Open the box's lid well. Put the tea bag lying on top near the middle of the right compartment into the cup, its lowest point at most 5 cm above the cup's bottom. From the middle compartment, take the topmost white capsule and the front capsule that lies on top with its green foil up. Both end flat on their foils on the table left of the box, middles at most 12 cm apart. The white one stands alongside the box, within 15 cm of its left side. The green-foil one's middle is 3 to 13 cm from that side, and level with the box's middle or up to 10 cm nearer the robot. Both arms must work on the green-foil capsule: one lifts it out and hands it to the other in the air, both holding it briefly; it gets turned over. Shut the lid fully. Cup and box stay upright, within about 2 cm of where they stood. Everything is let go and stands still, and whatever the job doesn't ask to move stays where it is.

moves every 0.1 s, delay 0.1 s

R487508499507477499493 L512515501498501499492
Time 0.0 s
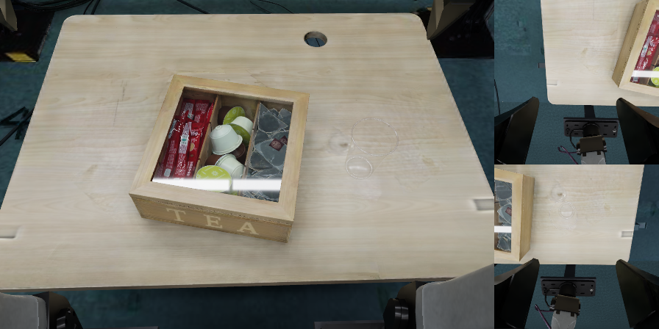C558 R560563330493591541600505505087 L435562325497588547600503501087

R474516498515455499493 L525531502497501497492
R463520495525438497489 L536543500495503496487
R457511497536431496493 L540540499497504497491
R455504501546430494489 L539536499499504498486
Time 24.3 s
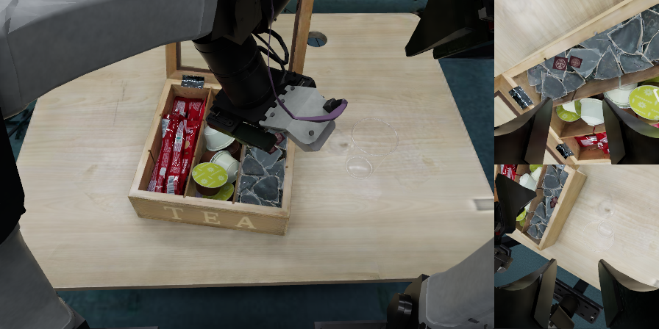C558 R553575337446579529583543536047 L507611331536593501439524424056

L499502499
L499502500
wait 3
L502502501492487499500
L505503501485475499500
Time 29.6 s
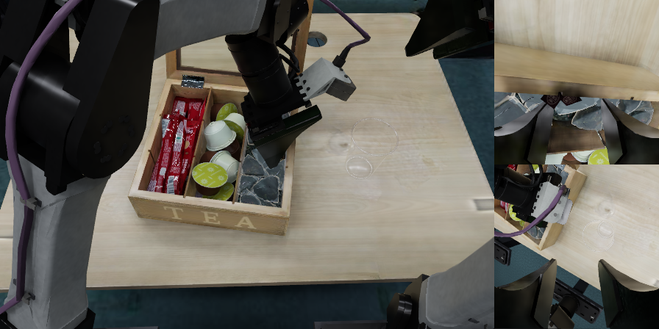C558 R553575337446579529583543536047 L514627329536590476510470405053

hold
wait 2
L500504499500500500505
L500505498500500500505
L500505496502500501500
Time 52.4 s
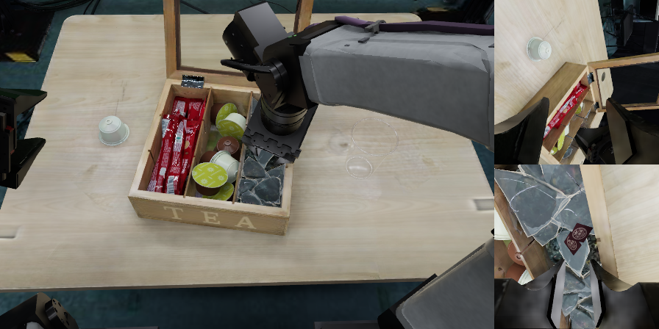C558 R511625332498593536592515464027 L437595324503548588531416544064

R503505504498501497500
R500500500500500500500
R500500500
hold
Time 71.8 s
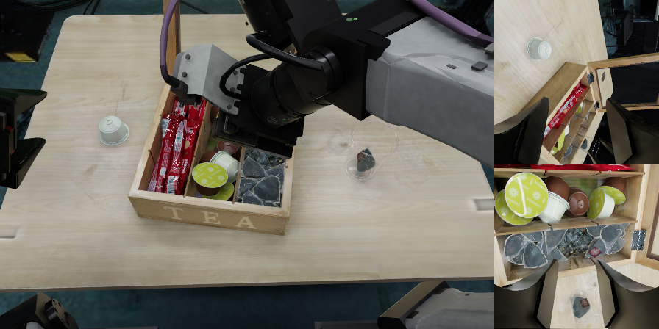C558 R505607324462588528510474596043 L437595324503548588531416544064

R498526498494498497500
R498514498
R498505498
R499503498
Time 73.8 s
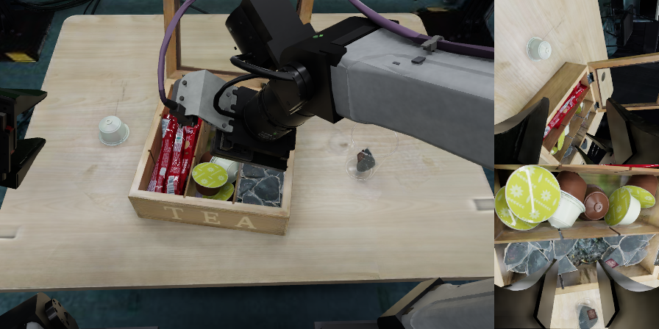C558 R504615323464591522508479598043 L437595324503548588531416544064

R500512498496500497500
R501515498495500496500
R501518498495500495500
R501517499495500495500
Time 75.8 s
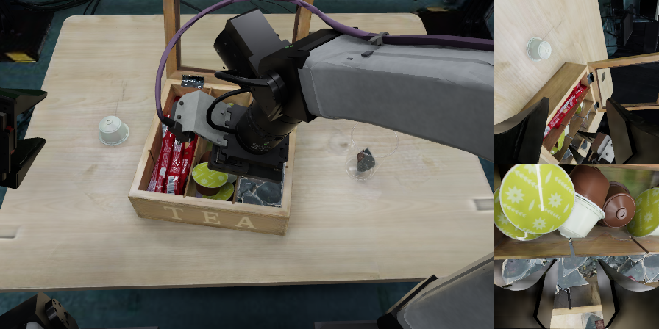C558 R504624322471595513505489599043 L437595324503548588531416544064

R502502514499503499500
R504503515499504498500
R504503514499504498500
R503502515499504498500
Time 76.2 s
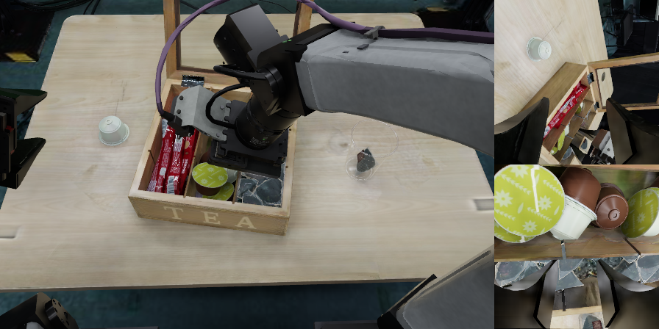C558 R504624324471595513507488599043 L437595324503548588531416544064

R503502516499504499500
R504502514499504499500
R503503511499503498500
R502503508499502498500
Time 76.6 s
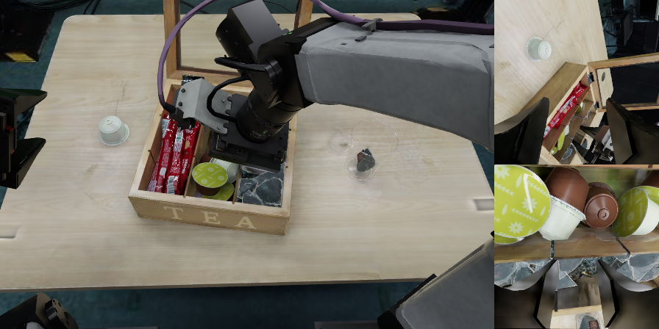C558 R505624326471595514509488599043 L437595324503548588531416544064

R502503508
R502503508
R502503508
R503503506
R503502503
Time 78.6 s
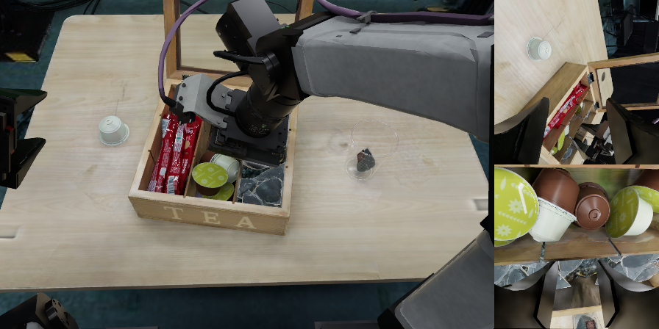C558 R504621328470594517510486598043 L437595324503548588531416544064

R489459478505490511500
R476473466493480510509
R462481457484472511509
R451482460481469512512
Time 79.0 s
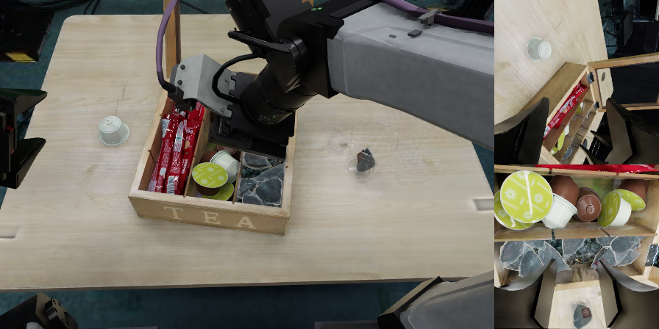C558 R501610323461591514501485599052 L437595324503548588531416544064

R449485464481470512507
R460497471483477508506
R470505477485483505500
R482514481487489501500
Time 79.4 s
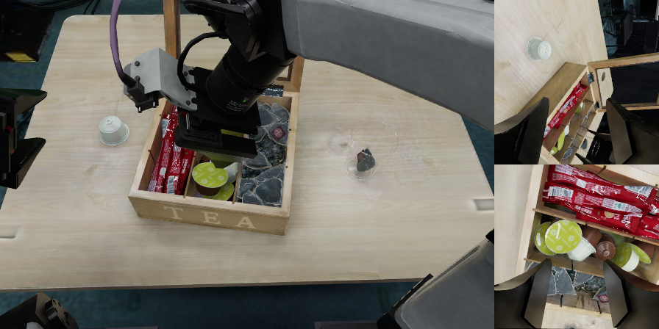C558 R489608318454588491479499598059 L437595324503548588531416544064

R489519485488493499500
R492513486491495500500
R493505488494496502500
R492497489496496504500
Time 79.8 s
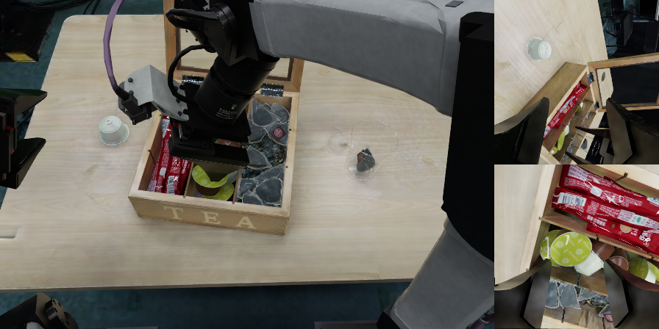C558 R488614317458589483477508597059 L437595324503548588531416544064

R492496490497496504500
R493496490497496504500
R493496490497497503500
R494496491498497503500
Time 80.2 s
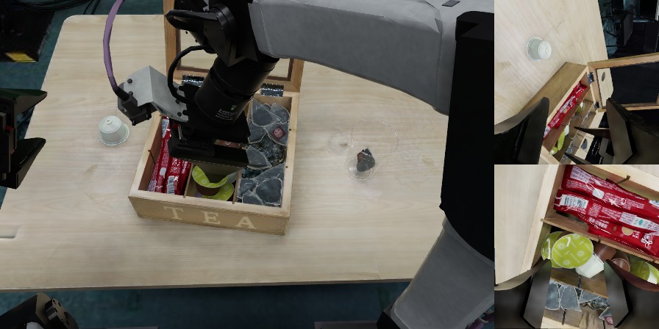C558 R488614317457588482476508597059 L437595324503548588531416544064

R495497494498498502500
R498497497
R499498499
hold
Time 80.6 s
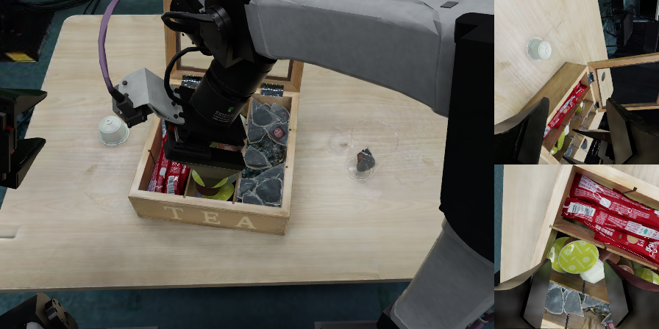C558 R486613315455587479473510596059 L437595324503548588531416544064

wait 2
R501502500
R502505499499500499500
R503506499
R503509499498500498500
R503512498498500497500
R503512498497500497500
R503515498497500496500
R503517498496500496500
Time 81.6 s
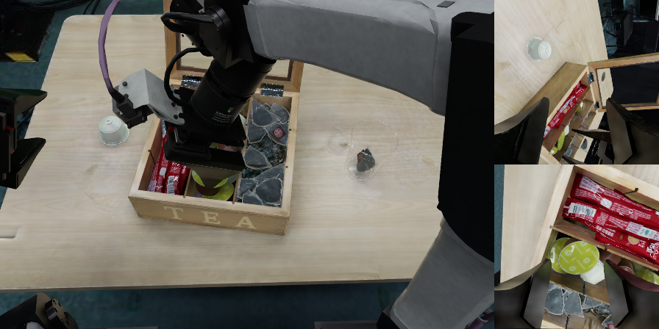C558 R486614314456587478473511596059 L437595324503548588531416544064

R503515499497500497500
R503515499497500497500
R503515499497500497500
R502514499497501497500
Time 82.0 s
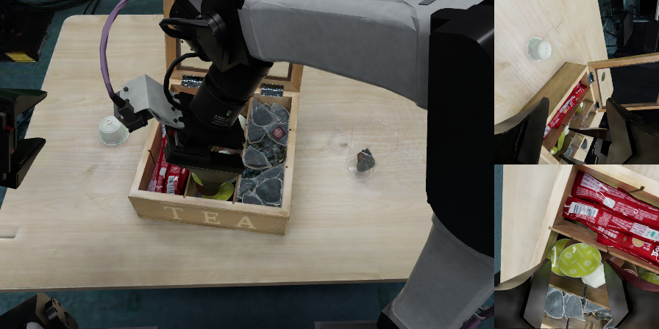C558 R486616314457587476473513595059 L437595324503548588531416544064

R502515499497501496500
R502515499497501496500
R502513499497501497500
R502511500498501497500
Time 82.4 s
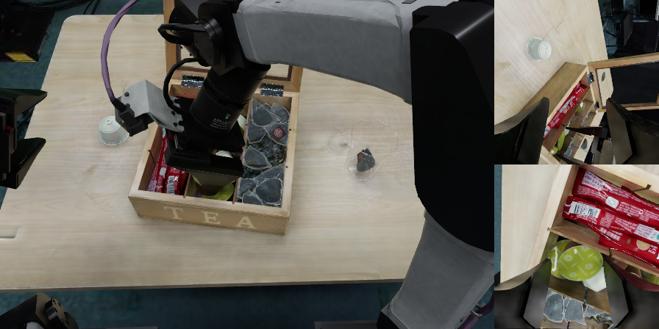C558 R486618314459587474473516595059 L437595324503548588531416544064

R502508500
R502508500499501498495
R502508500499501498495
R502508500499501498490
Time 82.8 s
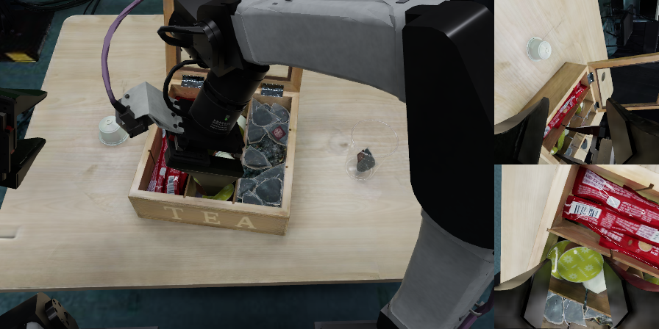C558 R486619314459587473474516595056 L437595324503548588531416544064

R502508500499501498490
R502507500499500498490
R503506499498500498490
R503506499498501498490
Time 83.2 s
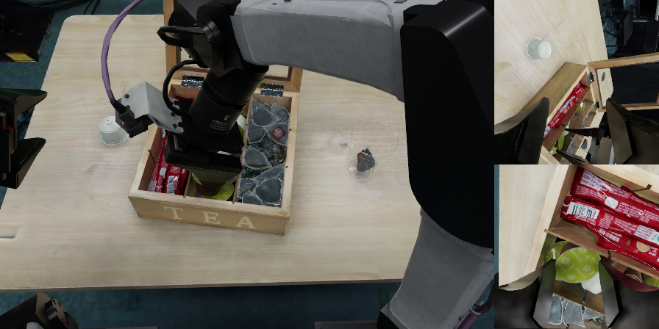C558 R486619314459587474474516595046 L437595324503548588531416544064

R502506499499501498490
R502507500499500499490
R501507501499500499490
R501507501499500499490
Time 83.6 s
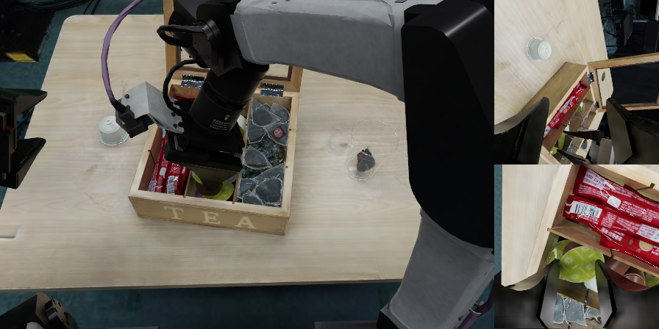C558 R487619314460587473474517595038 L437595324503548588531416544064

R501508501500501499492
R501508502500501499494
R501508502500500499494
R501508502500500499495
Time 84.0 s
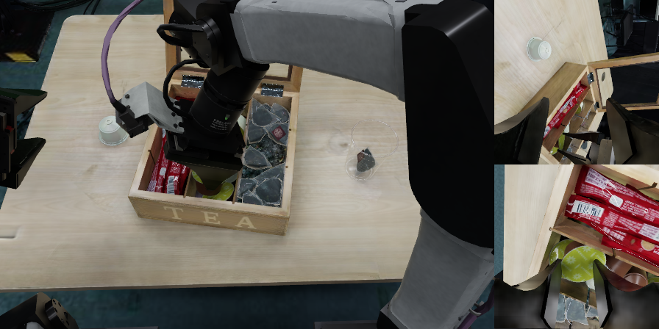C558 R487618313460587472474518595033 L437595324503548588531416544064

R500500500500500500505
R500500500
R500499500
R501499500
R501498500
R501497500
R501496500
R501495500
R502494500
R502494500
R502494500
R502492501501500501514
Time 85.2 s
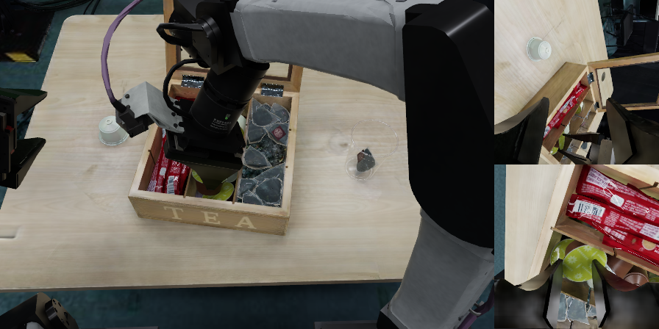C558 R487618313460587472474518595032 L437595324503548588531416544064

R501490501
R501490503502500501513
R500490505
R499490507503501502517
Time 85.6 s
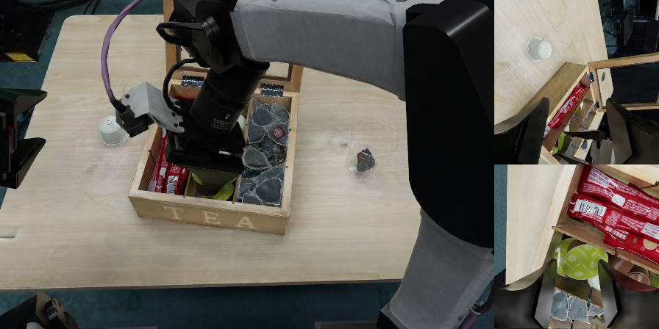C558 R487618313461587472474519595048 L437595324503548588531416544064

R499491507503501502516
R500492506502501502510
R500492506
R500492505
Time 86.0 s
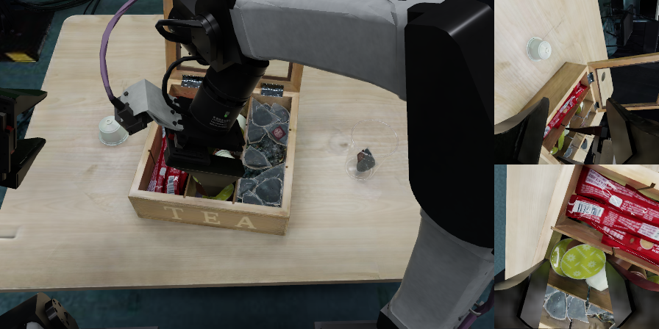C558 R487617314460587472474518595063 L437595324503548588531416544064

R500492505
R500493505
R500493505
R501494503
R500495501
R500496500
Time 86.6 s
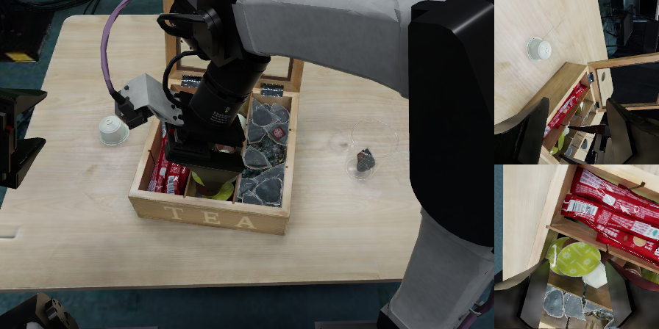C558 R487616315459587474475517595063 L437595324503548588531416544064

R500496499
R500496499
R500496500
R500497500
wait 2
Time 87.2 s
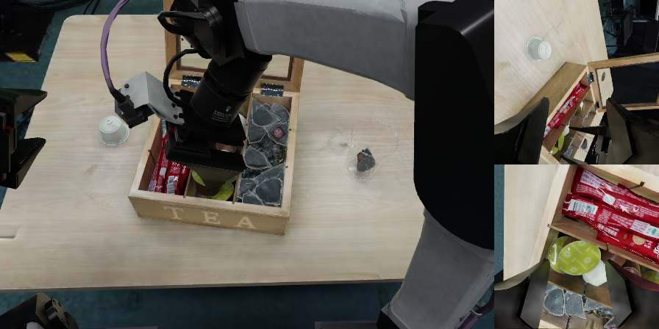C558 R487615315459587474475516595063 L437595324503548588531416544064

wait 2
R500503500499500499500
R500506499
R500508499498500498500
R501511499497500497500
R501513499496500497500
R500516499496500496500
R500519499495500496500
R501521499494500495500
R501520499495500496500
R501517499496500496500
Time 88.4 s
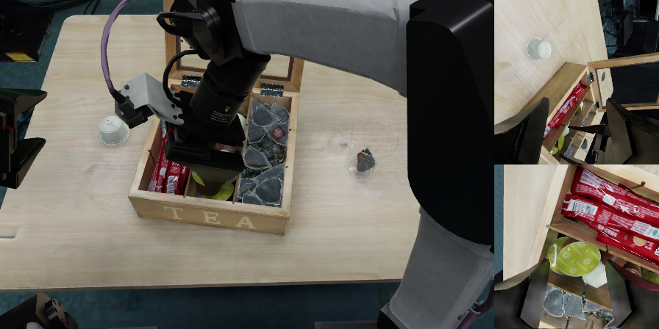C558 R487617315460587472475518595063 L437595324503548588531416544064

R501515499496500497500
R501514499496500497500
R501514499496500497500
R501514499496500497500
R501513498497500497500
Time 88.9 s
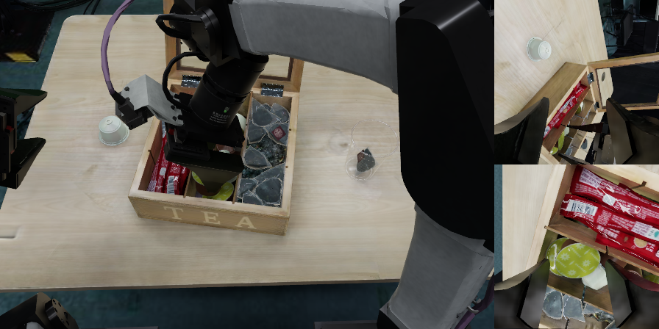C558 R487619315461587471475520595063 L437595324503548588531416544064

R501508499
R501503499
R501503499
R501502499
R501502499
R501502499
R501502499
R501502499
R501502499
R501502500
R501502500
R501502500
R501502500
R501502500
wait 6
R501501499500500499495
R501501499500500499495
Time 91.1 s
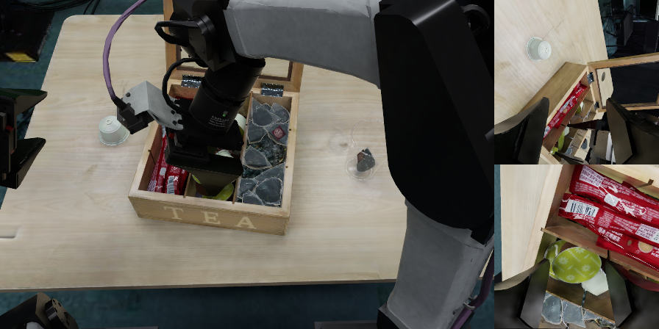C558 R487620315462587470475522594062 L437595324503548588531416544064

R501501499500500499490
R502501499499500499490
R502500498499500499490
R502500498499500499490
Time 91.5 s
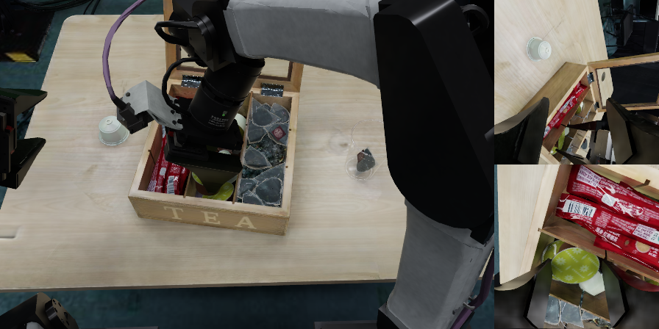C558 R487620315462588470475521594054 L437595324503548588531416544064

R502500498499500499490
R502500498499500500490
R502500499499501499490
R502500499499501499495
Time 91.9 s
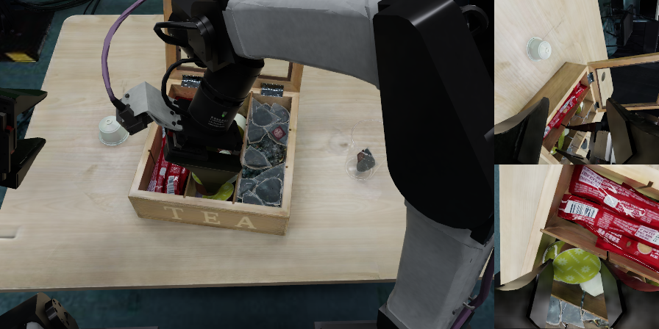C558 R486620315462587470474521594052 L437595324503548588531416544064

R502500499499501499495
R502500499499501499495
R502501499499501499505
R502500499
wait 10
R502492499501501502500 L514480497513506487500
R502484499504501503500 L527460494526512474500
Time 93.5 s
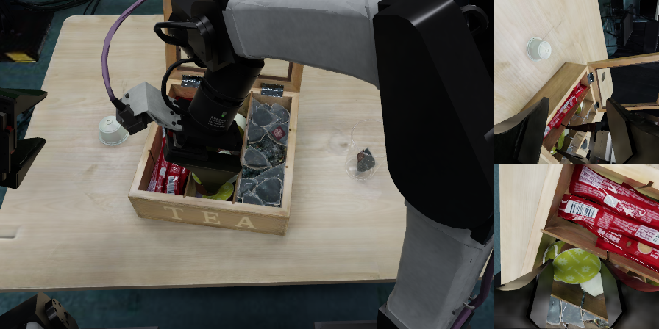C558 R486620315462587470474521594052 L438594324505546589530415543064

R501468501508504508500 L531455489528516468500
R499451504512506513500 L533457486525519468500
R485434514510522527500 L531463488516523471500
R466423526508535542500 L529471489509525472500
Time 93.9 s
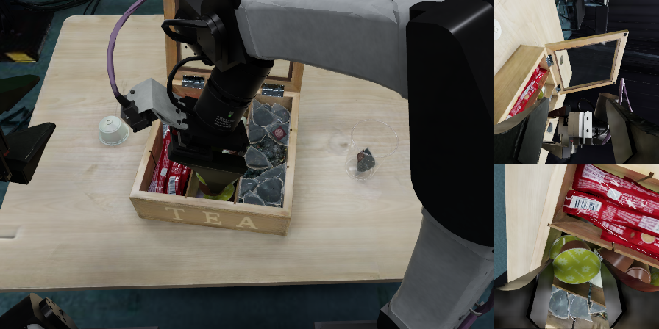C558 R490614314457587476483519597052 L445582321524518595507402517064

R456423529501538551500 L528479494502527474500
R450420531497535556500 L527487498497528476500
R451418530493526556500 L529492503494528479500
R456414527492519556500 L532491506493529482500
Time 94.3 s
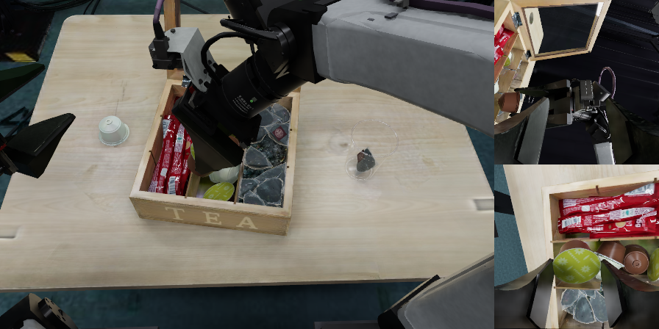C558 R484604318425566496522531593052 L452579321550511586485403521064

R460411523492509553500 L531490509493527486500
R464408519492502551500 L529492511493525488500
R468407515493494547500 L519493507496517492500
R472414510493488543500 L510494502498510495500
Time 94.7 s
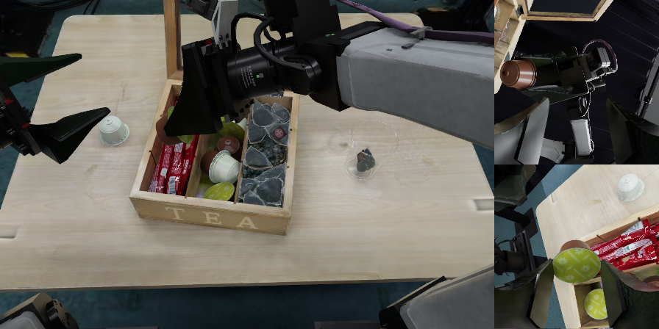C558 R477591326405532502522561576052 L462579325572510569479409535064

R476432512495484534500 L503493499501504497500
R479445513498482527500 L502493498501503498500
R485450508507484520500 L502494498501503498500
R491449503515488516500 L502496498500503498500
